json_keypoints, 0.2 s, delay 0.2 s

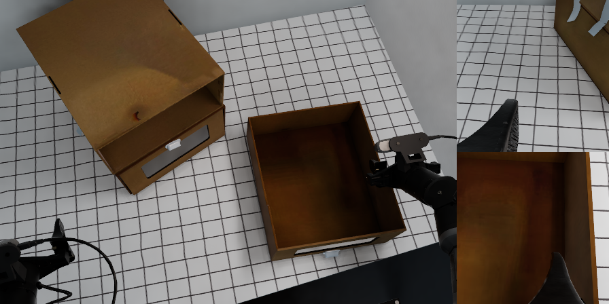R 317 -388 144, 61 -1 -79, -3 -100 -1, 50. L 288 316 273, 86 6 -50, 6 -100 -2, 100. Camera 85 11 968, 37 -8 -92, -22 -98 0
{"right": {"points": [244.3, -386.4, 239.4, 318.6, -352.9, 144.6, 316.3, -423.1, 144.0]}, "left": {"points": [185.1, 308.5, 333.5, 292.1, 256.3, 271.7, 284.8, 375.9, 274.3]}}

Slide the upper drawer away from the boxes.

{"right": {"points": [259.8, -387.3, 221.8, 336.7, -356.3, 128.3, 333.6, -425.8, 128.5]}, "left": {"points": [185.1, 308.5, 333.5, 292.0, 256.4, 271.7, 284.9, 375.8, 274.3]}}
